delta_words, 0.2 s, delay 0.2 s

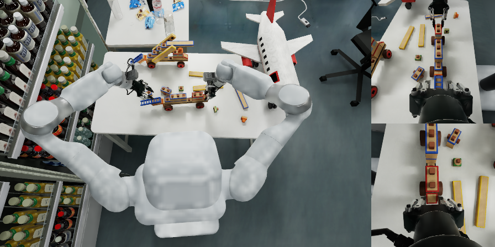R 107 1141 549, -26 97 -2, -7 1 100, 31. L -191 1066 529, 50 87 5, 10 0 -100, 41. Camera 1216, -1 95 32, 100 1 0

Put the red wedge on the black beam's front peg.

R up 1 away 1 tipaway 0 open 13 L right 0
